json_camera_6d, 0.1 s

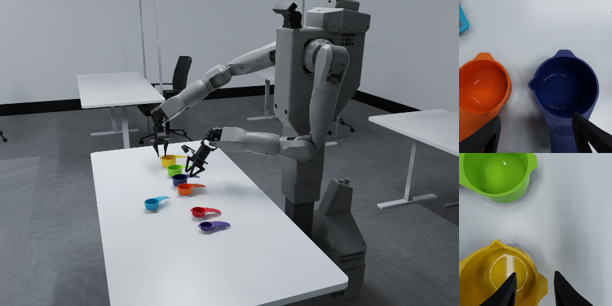R -368 10 2301, 14 98 -15, -96 10 -27, 34. L -195 94 2062, -57 82 6, -36 -31 88, 65. Base. Camera 873, 0 -94 -34
{"right": {"position": [-0.368, 0.010, 2.301], "rotation": [0.252, -0.178, -0.951, -0.957, 0.099, -0.272], "gripper": 0.034}, "left": {"position": [-0.195, 0.094, 2.062], "rotation": [-0.739, -0.476, -0.477, -0.363, -0.315, 0.877], "gripper": 0.065}, "base": [0.000, 0.000, 0.000]}

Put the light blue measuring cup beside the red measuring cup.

{"right": {"position": [-0.366, 0.006, 2.298], "rotation": [0.255, -0.181, -0.950, -0.956, 0.100, -0.276], "gripper": 0.066}, "left": {"position": [-0.206, 0.093, 2.044], "rotation": [-0.735, -0.470, -0.488, -0.378, -0.314, 0.871], "gripper": 0.066}, "base": [0.000, 0.000, 0.000]}
